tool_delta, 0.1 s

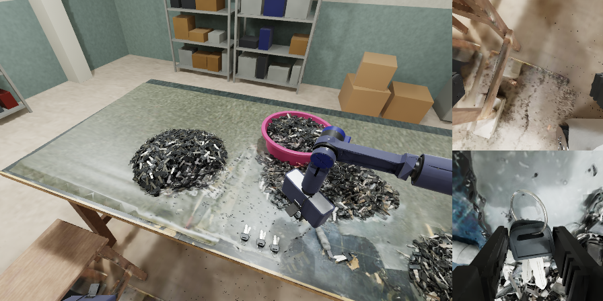R 236 613 383, 6 99 12, -48 -8 87, 28. L -434 903 226, -1 86 51, 100 0 2, 82. Base. Camera 669, 0 67 75, 100 -1 0

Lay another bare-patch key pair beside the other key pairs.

R550538497500503478488 B500500500
